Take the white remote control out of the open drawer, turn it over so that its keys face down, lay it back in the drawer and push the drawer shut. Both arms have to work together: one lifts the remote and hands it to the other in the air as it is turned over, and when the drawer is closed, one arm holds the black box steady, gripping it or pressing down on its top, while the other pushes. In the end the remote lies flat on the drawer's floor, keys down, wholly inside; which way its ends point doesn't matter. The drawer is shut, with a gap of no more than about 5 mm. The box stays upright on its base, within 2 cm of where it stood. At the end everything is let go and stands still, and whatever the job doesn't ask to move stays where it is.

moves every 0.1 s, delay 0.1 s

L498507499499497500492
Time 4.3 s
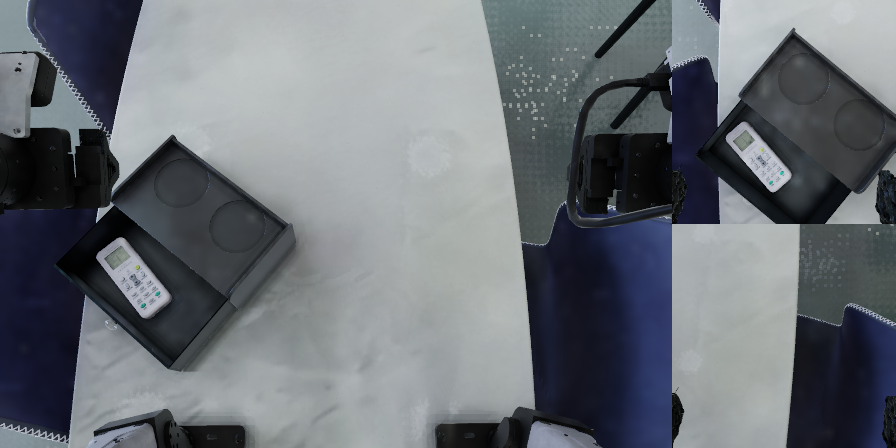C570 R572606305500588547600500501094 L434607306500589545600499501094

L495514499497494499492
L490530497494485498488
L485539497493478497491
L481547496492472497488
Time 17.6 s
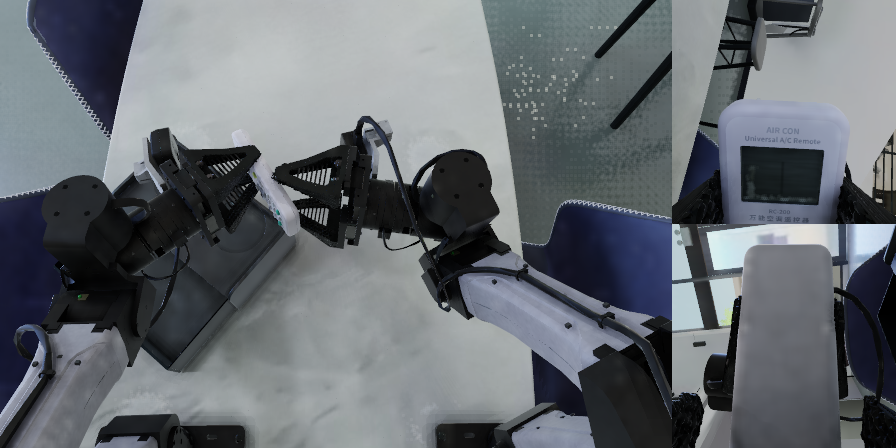C570 R484622307401498514497599488075 L479623317576511564503401513050

R499502500
hold
hold
hold
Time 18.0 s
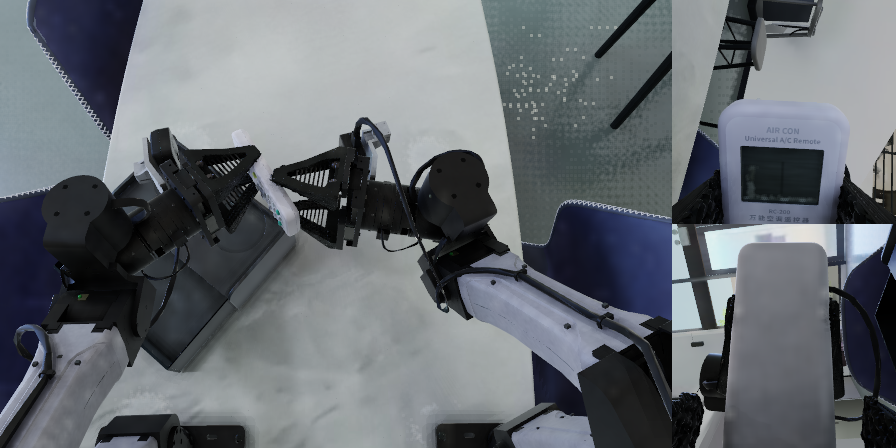C570 R484623307401499514497599488075 L479623317576511564503401513050

hold
hold
R500499500500500500460
R500499500500500500460
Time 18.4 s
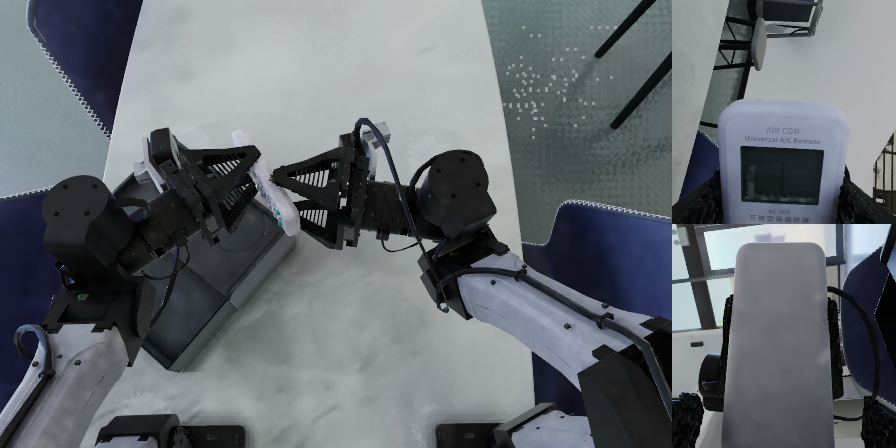C570 R484623307401499514497599488066 L479623317576511564503401513050

R500499500500500500460
R500500500500499500460
R500500500500499500460
R500500500500500500460
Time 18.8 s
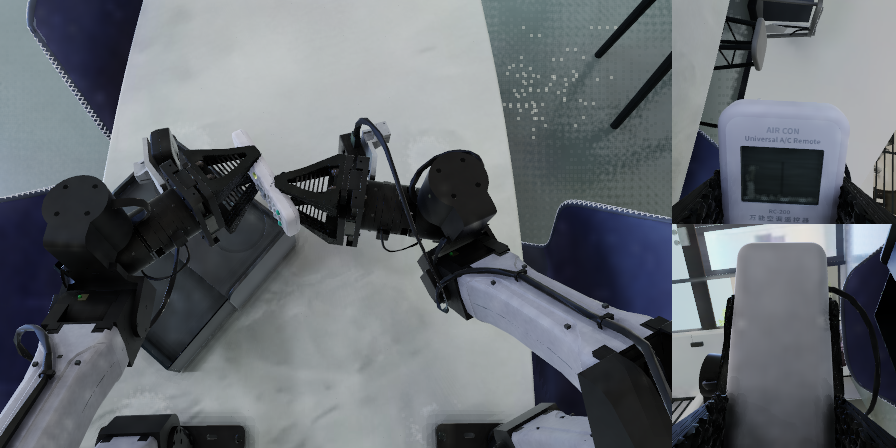C570 R484623307401499514497599488049 L479624317576511564503401513050

hold
hold
L500500500499500500534
L500500500499500500534
L500500500499500500528
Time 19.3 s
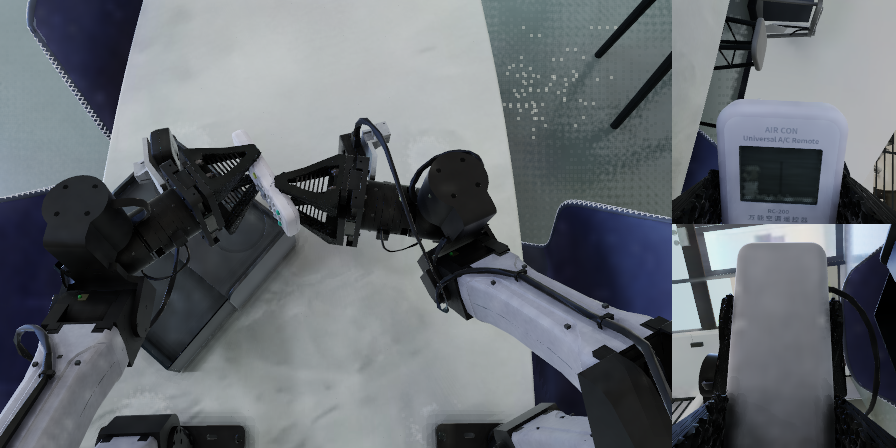C570 R484623307401499514498599488049 L479623317576511564503401513068

R500498500
R500497500 L500502501
R500497500
R500497500
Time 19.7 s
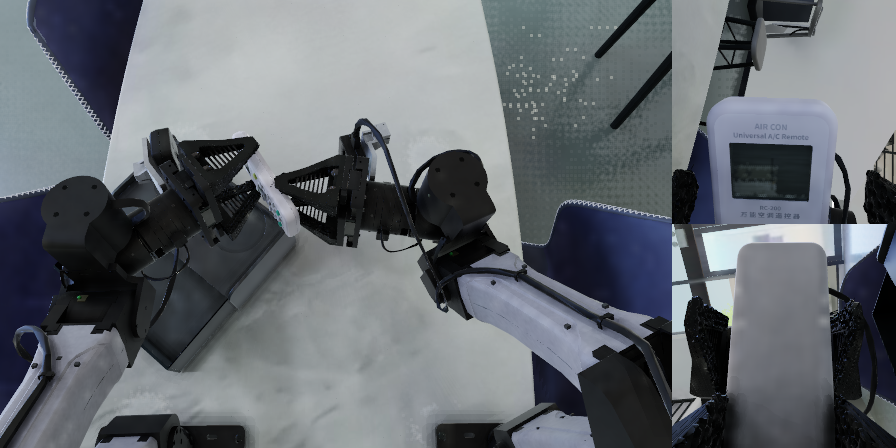C570 R484623307401500514498599487049 L479623317576511564503401513083

R507498504 L489499494
R515499509 L479498488
R511501508504499499490 L469497481501501501500
R505502505506498497490 L468500474501504502500
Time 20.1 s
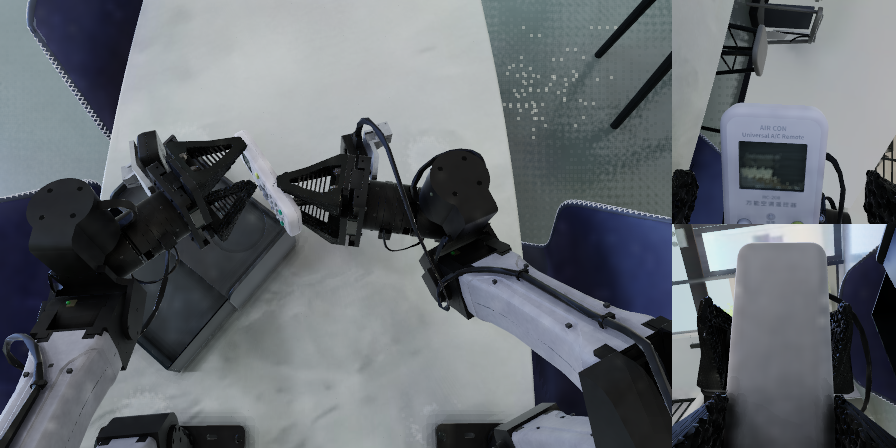C570 R485623308401500514498599487049 L474622316574511567503401513083

R489506497511495490490 L474509474501509506500
R478510494515494484490 L480515475501513510500
R469512491521493479490 L479518474503517516500
R465514488524493476490 L474517473506520521500
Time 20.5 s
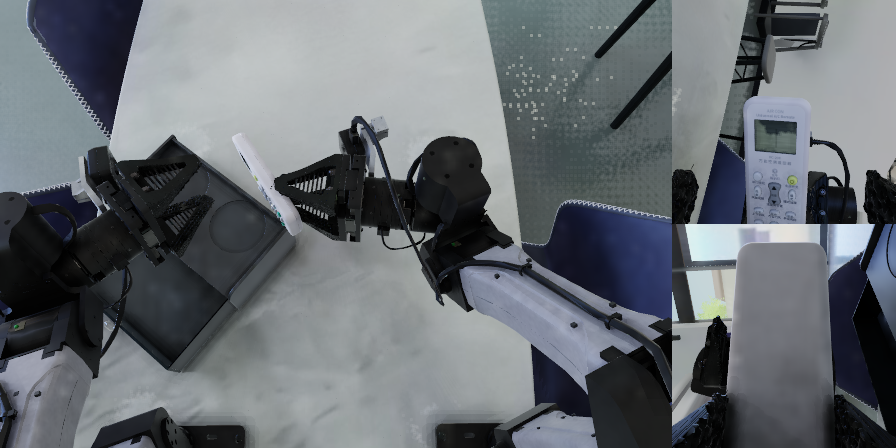C570 R483626307401508511508600498049 L462624311573516567511401511083

R466520489525495473490 L470523469507521524486
R467524491525496472490 L469528462507524526486
R469525492525496471490 L463527458509526529479
R469526494526496470490 L457524455511528533486
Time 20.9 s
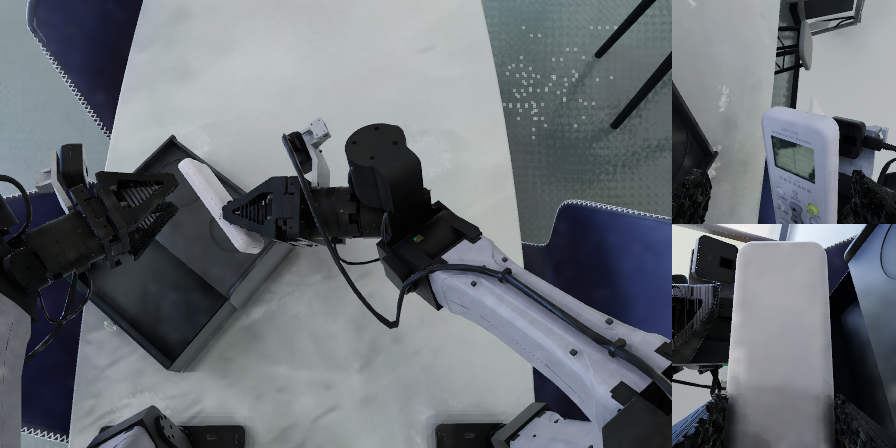C570 R470628301404528507529593524049 L453629309574530560533406506066

R469530496525497470490 L451523453513529537479
R468534495525496469490 L449525450512531539485
R468533494525496469490 L449525448511533540478
R469530496525496469490 L451524449510534539485
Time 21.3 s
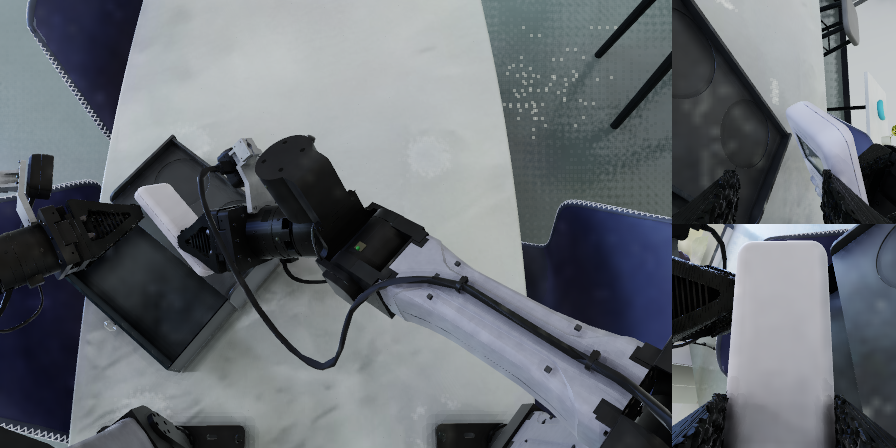C570 R458634296414550511548572550049 L438635303569548554560421493038

R471529499525497470490 L457523452509533536479
R472529500526497470490 L464522457507530531486
R473529500526498470490 L469521463505526527479
R473528500526498469490 L467520469505523525485
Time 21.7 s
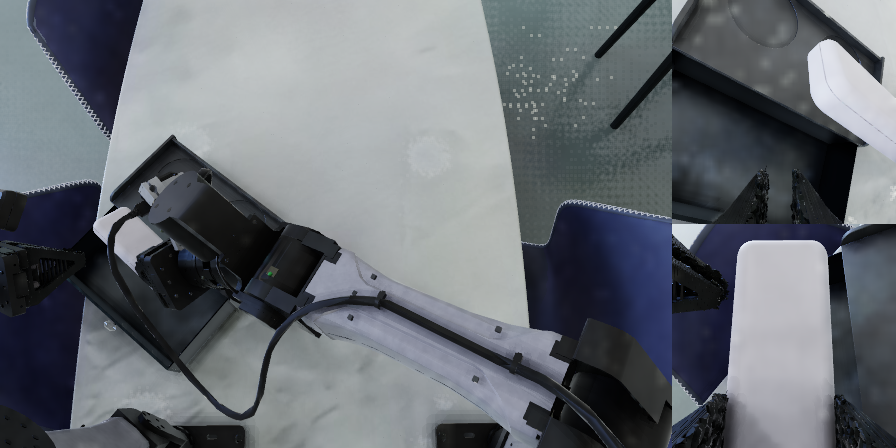C570 R445639291428566520558543569049 L421642292556571544583455467008

R478525502524498472490 L465520472505521525500
R483523504521499475490 L461521475506520526500
R494525508515501480490 L462520479506518523500
R500526510511503485490 L465519482506516521500
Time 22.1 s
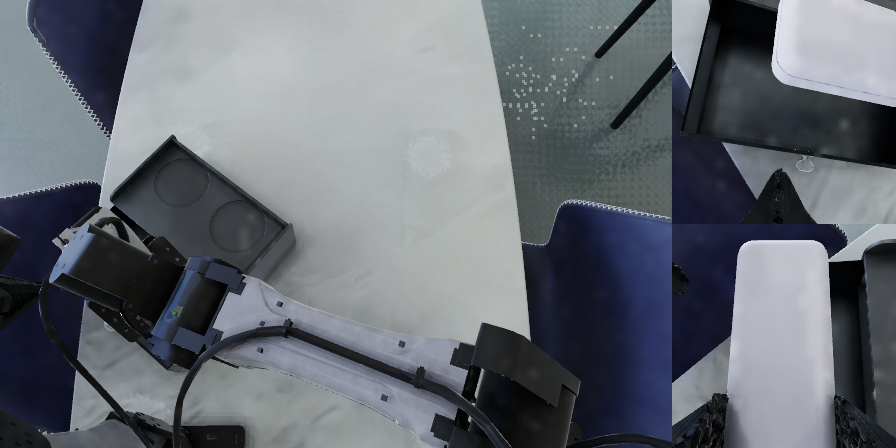C570 R435644287442575532559512580049 L409648283541583539585482450000

R504532510506503490490 L475516486504513514500
R504535508504503494490 L484514490503510509500
R502530506502502496490 L496511493501507502500
R501526505501502497490 L502509495500504498500
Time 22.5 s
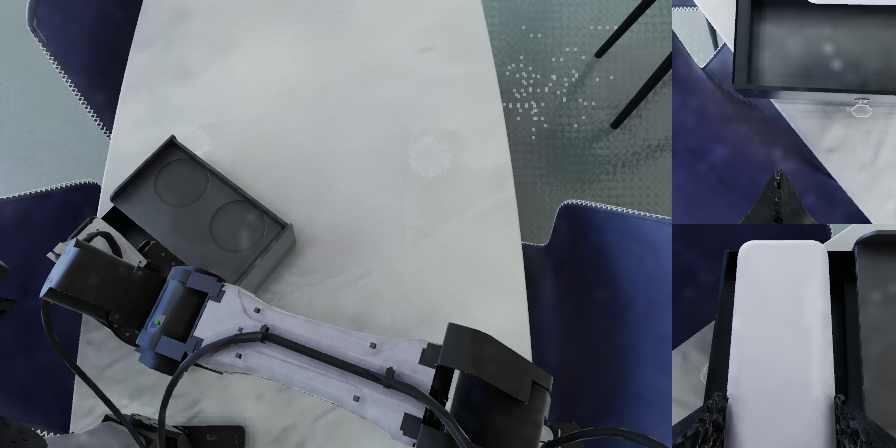C570 R436650288448577537560502580049 L399650279527588539580502440000

R498517506501502498490 L507509496499502495500
R497513506 L508508496499500494500
R498514505 L508508496498500493500
R498514505 L509508496498499493500
